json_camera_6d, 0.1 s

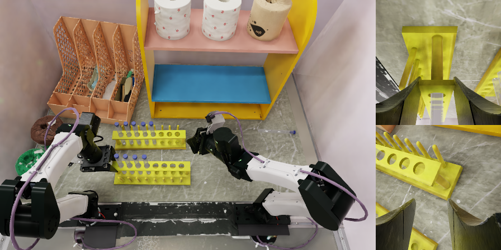R 21 54 939, -59 -43 68, 80 -16 58, 38. L -271 149 909, 9 52 85, 0 -85 52, 37. Camera 942, 4 -52 -85
{"right": {"position": [0.021, 0.054, 0.939], "rotation": [0.141, -0.887, -0.439, 0.796, -0.163, 0.583], "gripper": 0.038}, "left": {"position": [-0.271, 0.149, 0.909], "rotation": [-0.996, 0.050, 0.075, -0.003, -0.852, 0.523], "gripper": 0.037}}

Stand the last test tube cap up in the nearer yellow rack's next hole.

{"right": {"position": [0.093, 0.027, 0.956], "rotation": [0.354, -0.914, -0.201, 0.848, 0.223, 0.480], "gripper": 0.038}, "left": {"position": [-0.271, 0.149, 0.909], "rotation": [-0.996, 0.049, 0.075, -0.003, -0.852, 0.523], "gripper": 0.018}}
